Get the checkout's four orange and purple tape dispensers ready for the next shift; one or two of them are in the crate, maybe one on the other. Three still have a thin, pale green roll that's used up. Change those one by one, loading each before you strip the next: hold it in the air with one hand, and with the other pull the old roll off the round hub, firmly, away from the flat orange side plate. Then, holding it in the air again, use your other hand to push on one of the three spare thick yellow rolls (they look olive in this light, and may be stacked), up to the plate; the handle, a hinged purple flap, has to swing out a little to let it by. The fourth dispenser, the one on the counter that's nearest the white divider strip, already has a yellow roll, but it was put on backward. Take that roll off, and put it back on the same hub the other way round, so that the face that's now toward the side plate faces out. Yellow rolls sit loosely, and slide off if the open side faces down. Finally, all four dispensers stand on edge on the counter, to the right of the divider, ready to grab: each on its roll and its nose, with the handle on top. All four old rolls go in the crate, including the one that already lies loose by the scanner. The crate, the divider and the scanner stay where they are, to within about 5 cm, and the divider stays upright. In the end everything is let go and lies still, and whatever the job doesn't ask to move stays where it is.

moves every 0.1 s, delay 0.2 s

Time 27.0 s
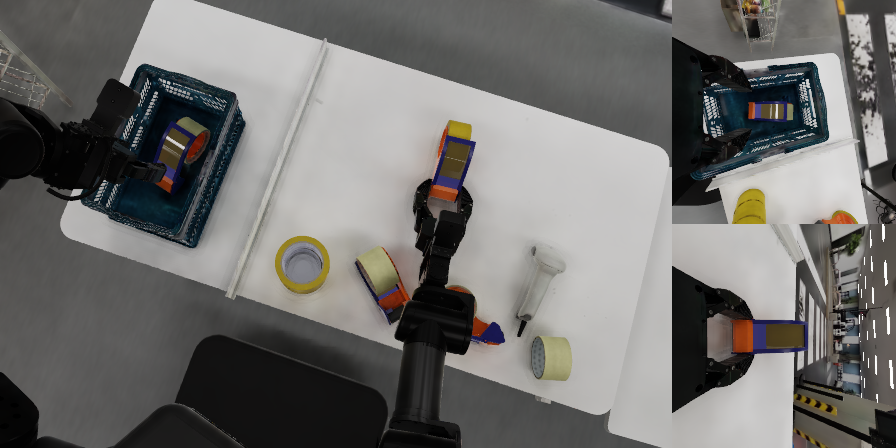C579 R564821334520544587597501477060e533746207 L415782335516595528586501449071e359703263

R500503498
R500503498
R500503498
R500503498
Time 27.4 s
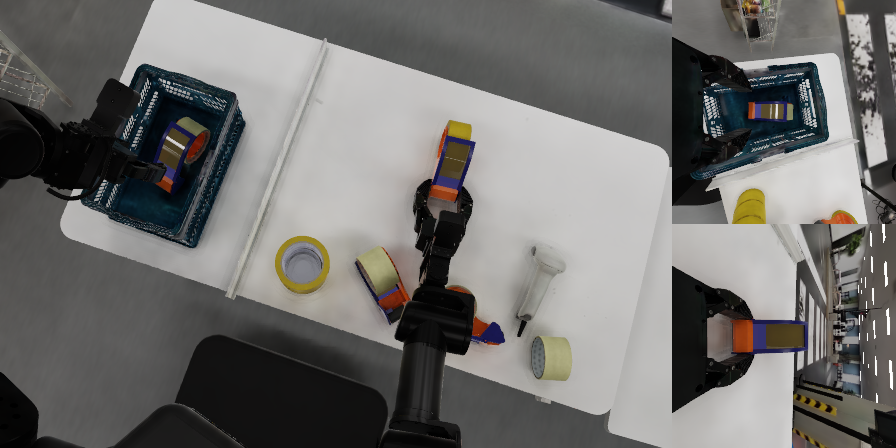C579 R564821334520544587597500477060e533746207 L415782335516595528586501449071e359703263

R500503498
R500503498
R500503498
R500502499
R500502499
R500502499
R500502499
R500502499
R500502499
R500502499500500500520 L500512497498501501500
R500502499500500500520 L500525494497502501500
R500501499500501500518 L500541494
R499497502501500500509e509498499 L499550497
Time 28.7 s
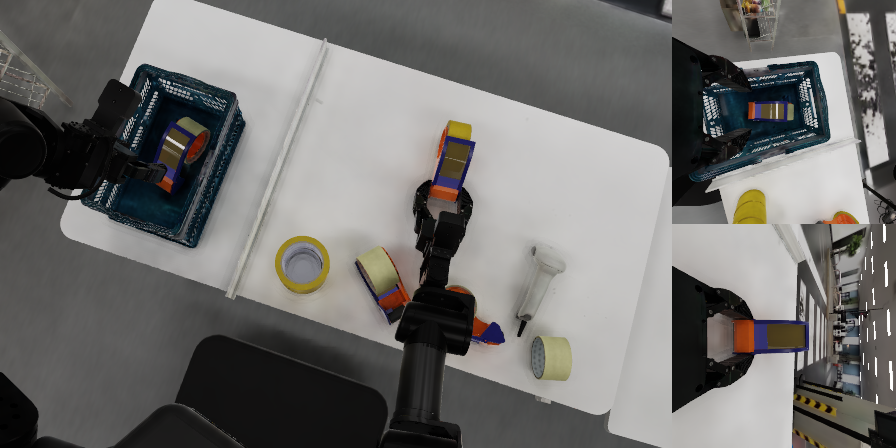C579 R564822333520545587597500477070e534746207 L416786335516595526585500447071e360705263

R499496503e512498499 L499555496
R499496504 L499555496
R499496503 L499551496
R500497502 L499548496
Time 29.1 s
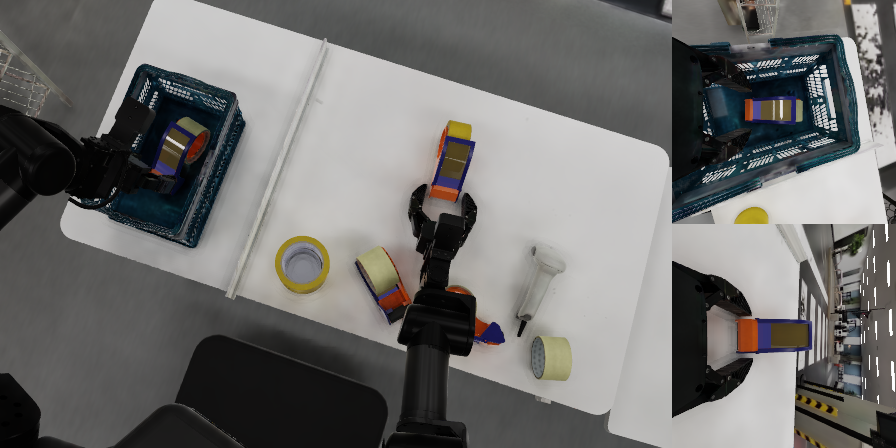C579 R564823333520545587597499478079e536745207 L416808335516595526585500447071e364712263

R500497501 L498536497
R502498500e512497500 L498526497
R502498501e511497500 L498513499500500501460
R499499501 L499505498500500501460
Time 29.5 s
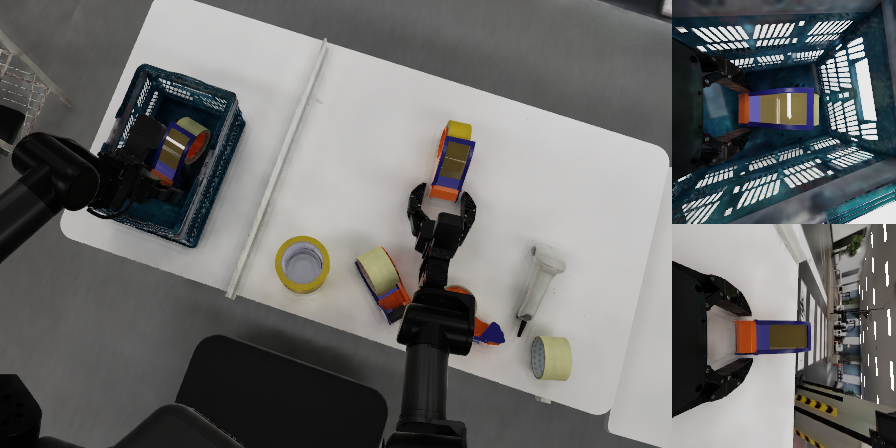C579 R564822333521545587597501477079e536745207 L415820334516595525585500447071e367716262

L499501499500500500460
L499501500500500500460
L499501500500500500460
L499501500500500501460
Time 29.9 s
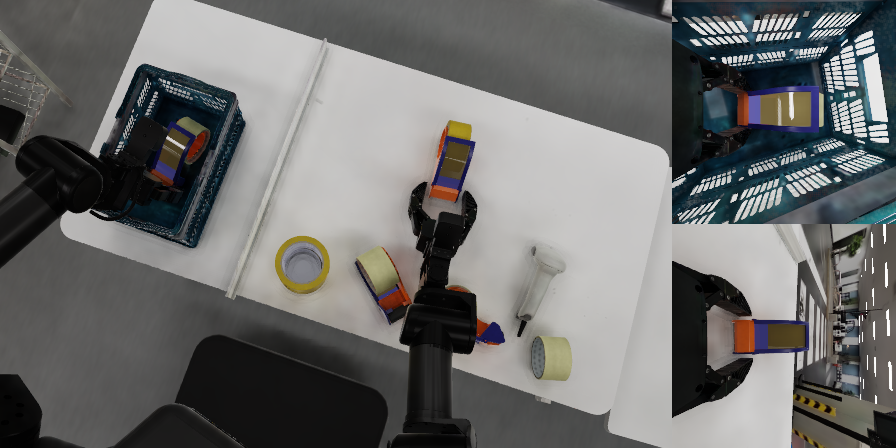C579 R563822333520544587597500478079e538745207 L415821334516596525585500447060e368717262

hold
hold
hold
hold
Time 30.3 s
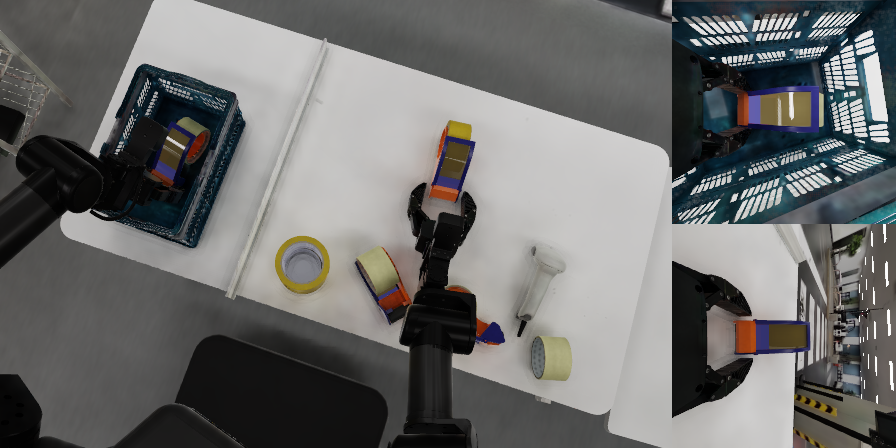C579 R563822333520545587597500478079e539745205 L415821334515596525585501447060e367717262

R499488493 L499483500
R497476485 L499466500
R495463480 L502451504
R493456478 L503447505
R490451482502497499500e522496461 L503447505
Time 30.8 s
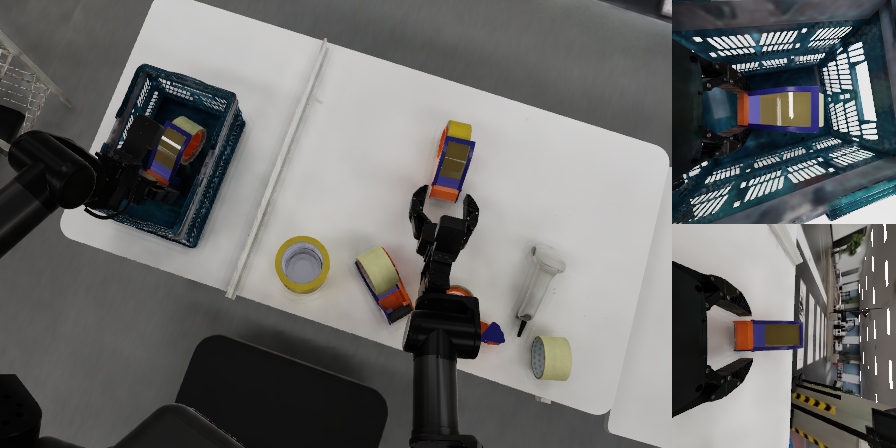C579 R563811327521545587597500477079e544746194 L414809333514596524585501447060e364712262

R486453484503495497500e522493467 L502448505
R476466489504488493500 L503448505
R466477493506482490500 L502447504
R465484494507480488506 L516453503502502497490
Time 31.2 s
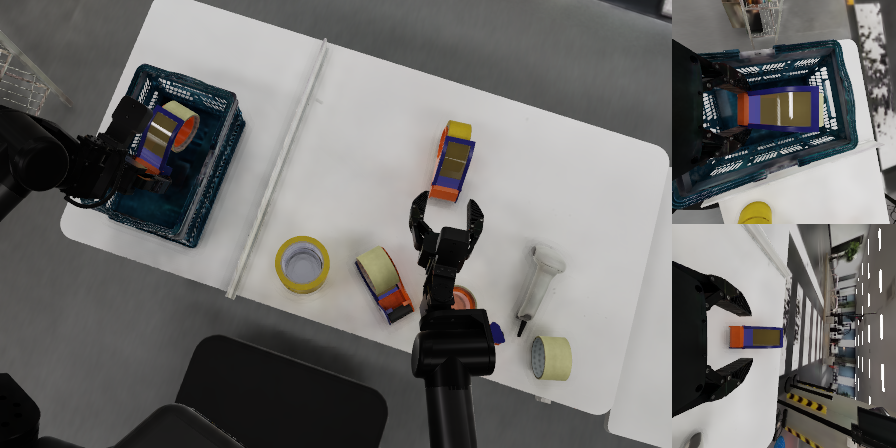C579 R556794322513539591599493488079e551744182 L415789333514596524585501447060e361706264

R465485494507480488506 L531459502502504494490
R466485494507480488507 L551470497501506491490
R466485494507481488505 L562476496501507490490
R467484495507481488505 L568483491501508490490e518504515
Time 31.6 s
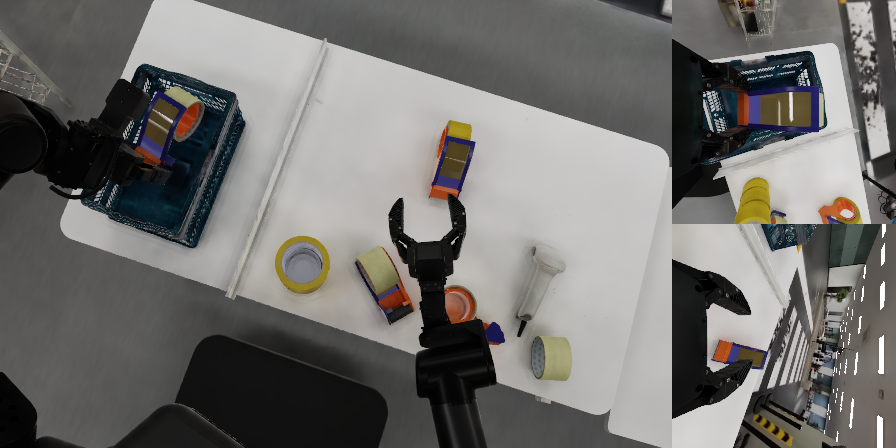C579 R544787321495529596597478512085e557741179 L426776333522595524582496444060e362704266

R467483496507480488500 L567487488501508491490e519504514
R468482497507480488505 L565496480500509493490
R469483497507481487500 L565502473498509494490
R469483496508481487505 L560511467497508496490
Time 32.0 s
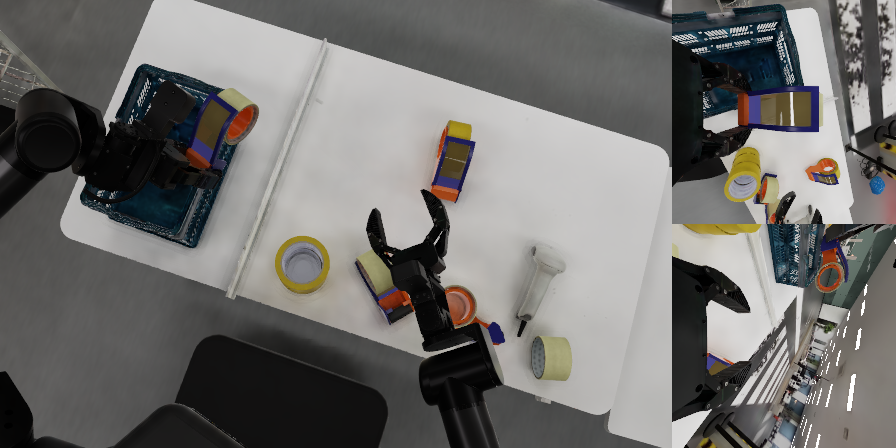C579 R530780319472522594585460535089e562737179 L452772327536591522575486435060e370708271

R468484496508481488500 L556516465498507497490
R469484496507481488505 L547517466498506498490
R469483497507481488500 L540515470497505499490
R470482497508481487505 L524508483498503499490
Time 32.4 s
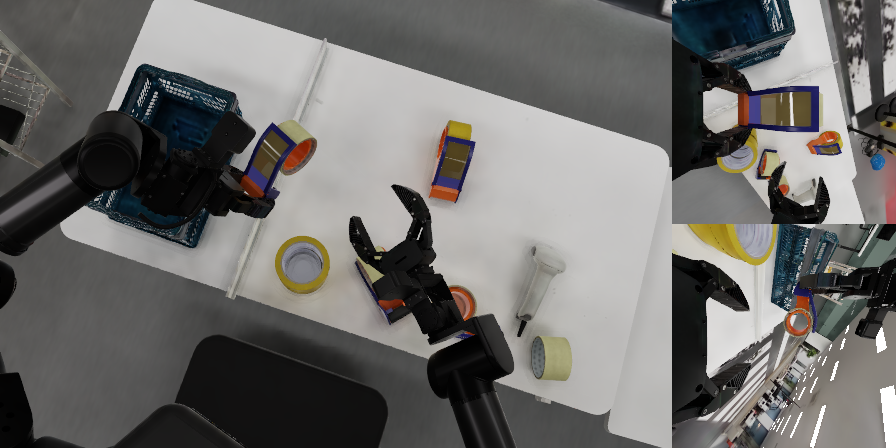C579 R516773317451519585564441550094e567734184 L474778314541590515567481429060e380715273

R470483497508481487500 L513504490
R483490499504489493500 L504500498
R496497501501497498500 L503499498
R500503500 L502498499
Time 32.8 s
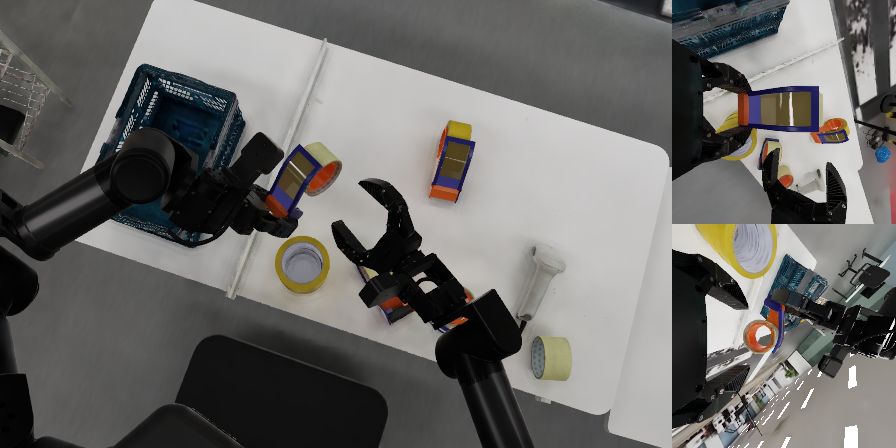C579 R505766316435519573541428556098e569732190 L481781309542590512566479427060e385718273

L502498499
L502498499
L502498499
L502498499
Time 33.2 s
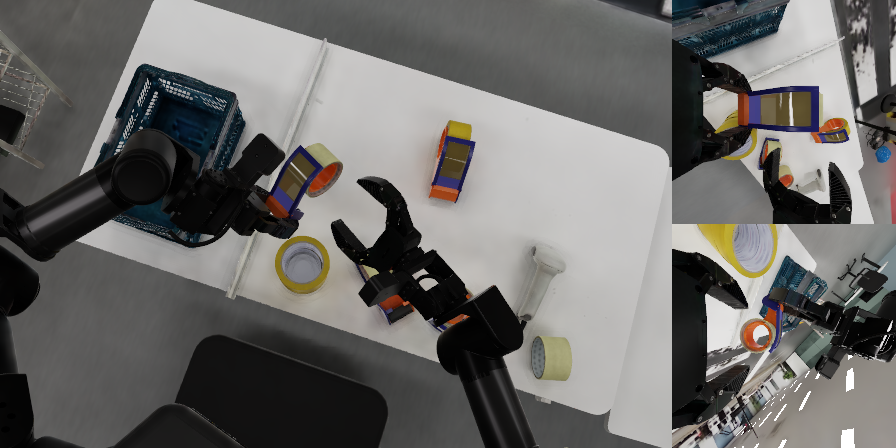C579 R506766316435520573541428556099e569732191 L481781309542590512565479427060e385719273

L501499500
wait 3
R491503508501500498500
R483505516501499497500
R476506523
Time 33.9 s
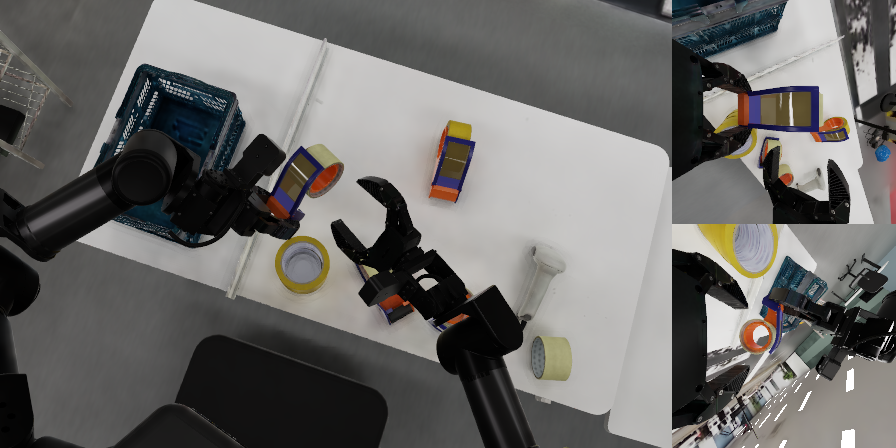C579 R503768318435521573539427556099e567733194 L481781309542590512565479427060e385719273

R477507527501500499500
R481507522
R487505517
R495503509500501500460
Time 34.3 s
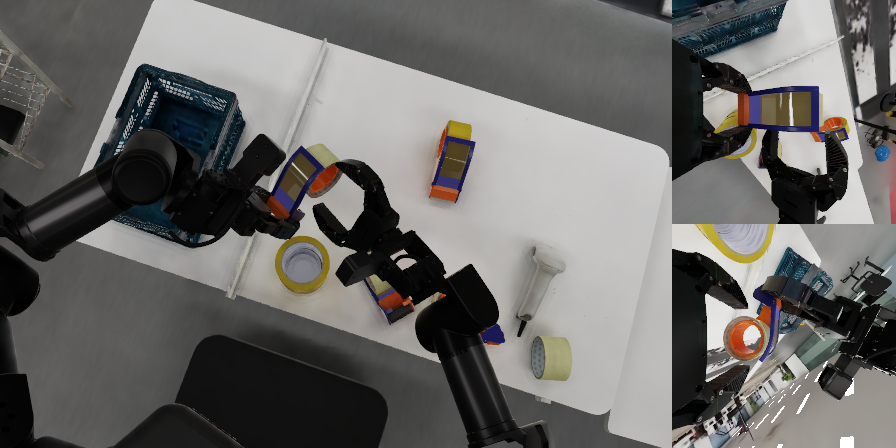C579 R494770327435521573538426556099e562736201 L481781309542590512565479427060e385719273

R499500503500500500460
R502500500500500500460
R501500500500500500460
R501500500500500500460
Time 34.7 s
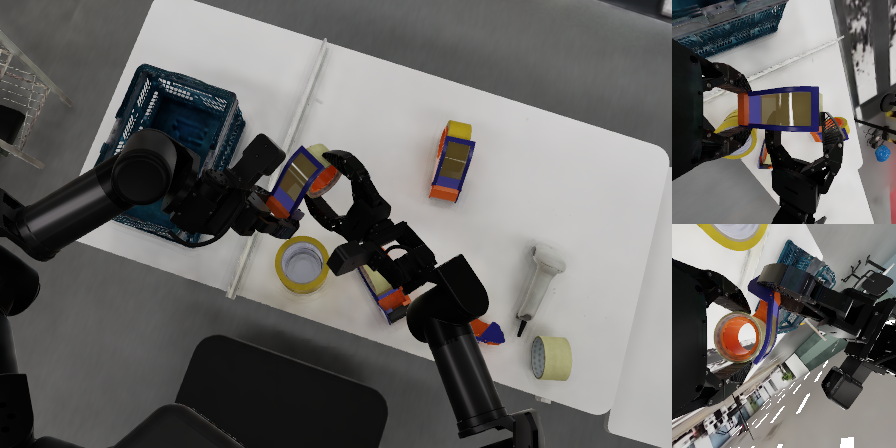C579 R494770329435521573538426555085e560736204 L481781309542590512565479427060e385719273

R500500499500500500460
R500500499
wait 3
R504499496
R507498493
R511497488
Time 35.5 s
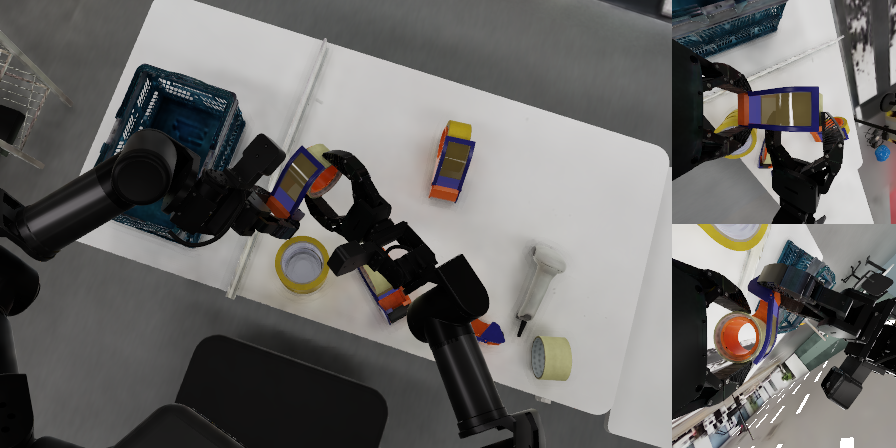C579 R494770328435521573538426555085e561736203 L481781308542590512565479427060e385719273

R514496485 L497501503
R518495481 L496501505
R518494480
R518494480
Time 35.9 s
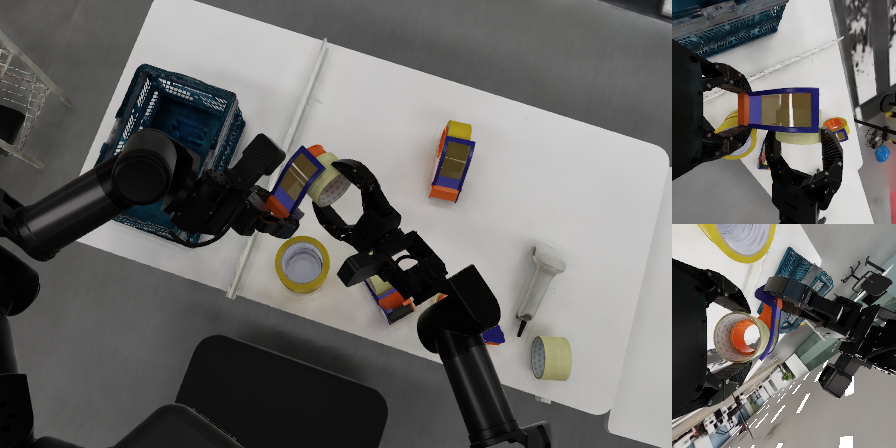C579 R500768321435521573538426556085e566734196 L481781309542590512565480427060e385719273

R517494482
R510495490
R503497498
R500498501
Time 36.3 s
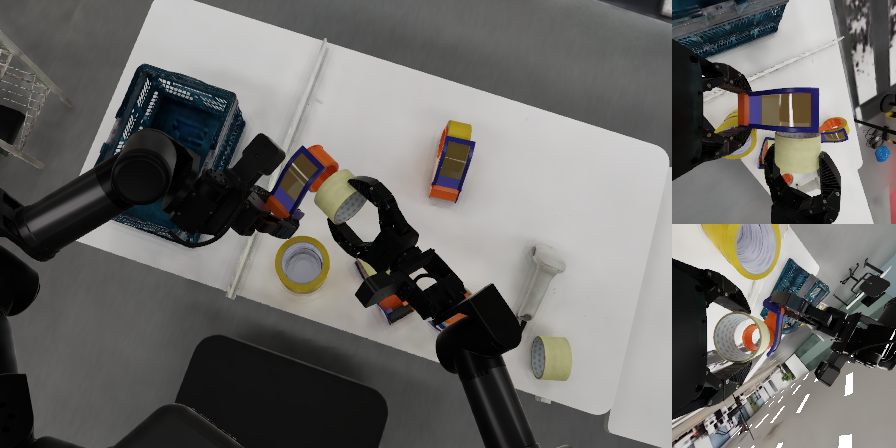C579 R505767315435522573538426556085e570731191 L481781309542590512565479427060e385718273

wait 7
R497497502501496492490 L489492507502500499490
R495495504502491485490 L478483515503499497490
R491502507498487475490 L462474525505496496490
R489515508493486468490 L456468528505496495490
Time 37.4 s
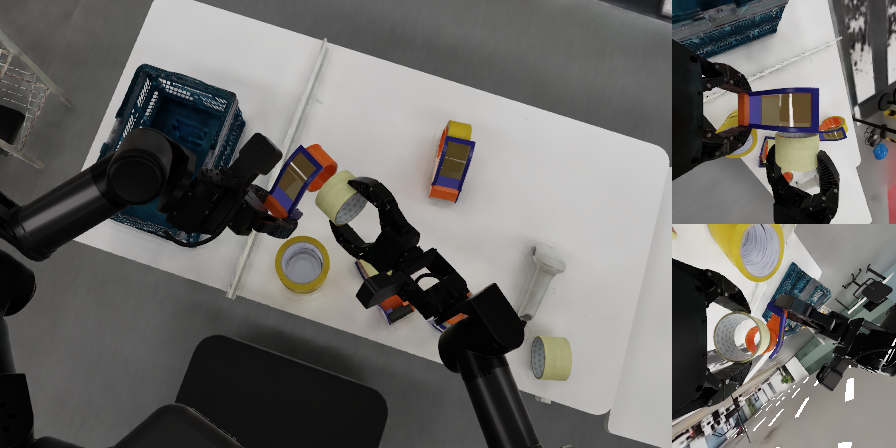C579 R504766316433527569527422557085e571730194 L477777311544589514565479427060e380716272

R484523509489488467490 L451466529506495494490
R482531509485491467490 L450467527506495493490
R480537507483492468490 L454484510505496493490
R481539508483493468490 L461498496504496493490
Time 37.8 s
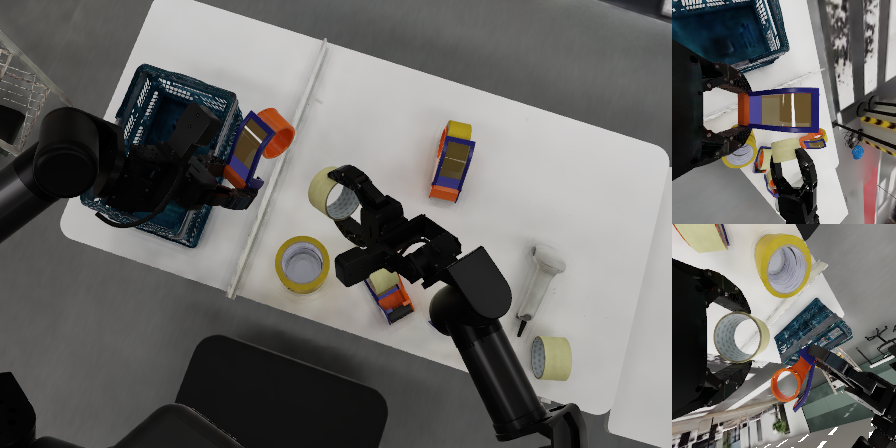C579 R500778318446568549480433572085e568726209 L459764323551583523567478430060e364707266

R484546507483495469490e451497556 L476509486501498496490
R485549506484495471490e441494553 L488509488
R492553503489497481490 L497505493
R500552503495499489490 L498502498
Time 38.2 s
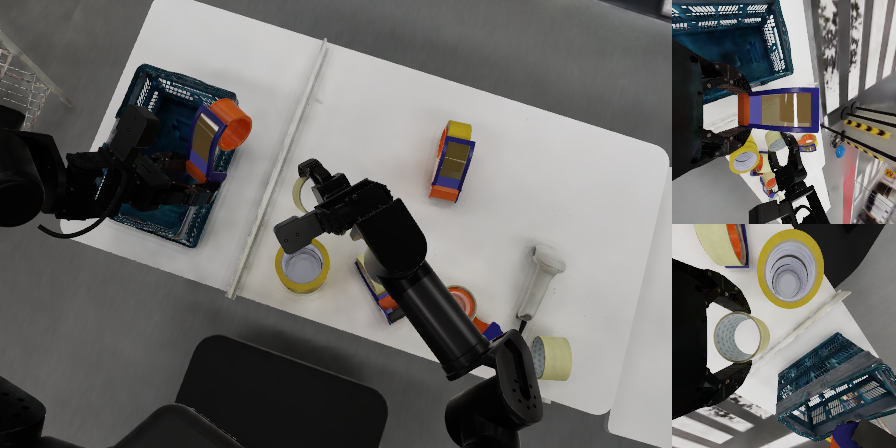C579 R492797321478594525452468581085e553725229 L448764321556578528569476431060e351699256

R507547500497501495490
R503537499
R503527499
R502520497
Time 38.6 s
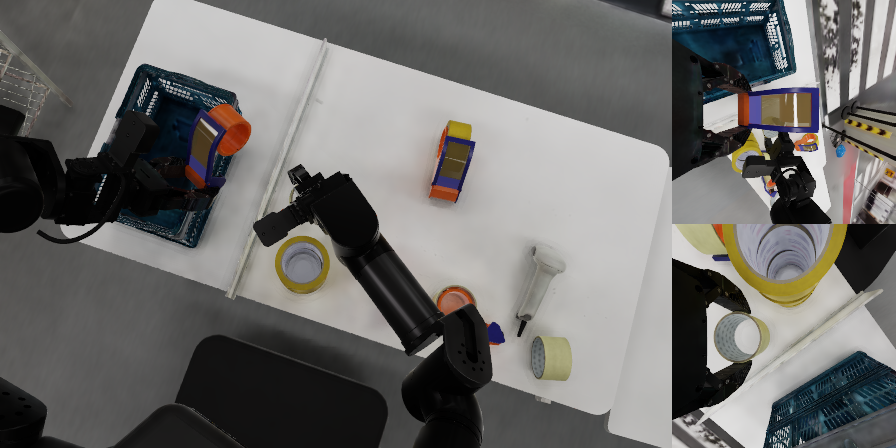C579 R492814322486597521449475582085e540725237 L448765320555578528569476431060e350698255

R502510498
R502504499
hold
hold
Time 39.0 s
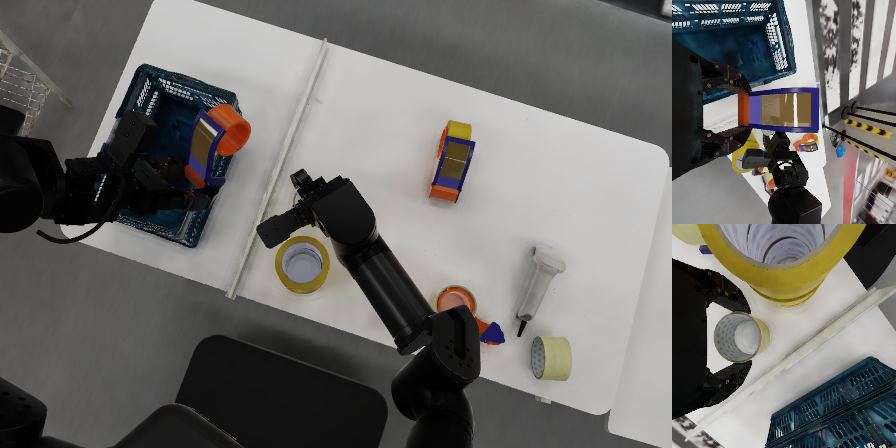C579 R492819322486597520449476583085e537726237 L448765320555578528569476431060e350698255

hold
hold
R500501500500500499515
R500500500500500499515
R500500500500500500514
